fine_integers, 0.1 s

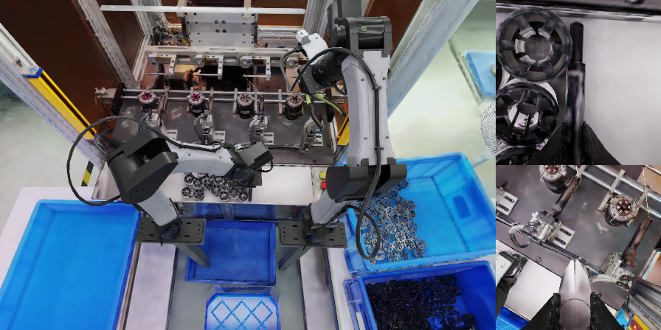R 300 -162 344, 40 23 -89, 49 -87 -1, 21. L 172 -25 22, 22 -19 -96, 0 -98 20, 10. Camera -199 -24 856, 46 1 -89, 3 -100 0
29991,-16194,34364,-28388,-7445,-6875,2068,17227,-2475,2162,29258,327,3291,1041

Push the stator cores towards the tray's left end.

29699,-15969,34020,-28289,-7676,-6861,0,16912,3066,2273,29898,117,3100,0
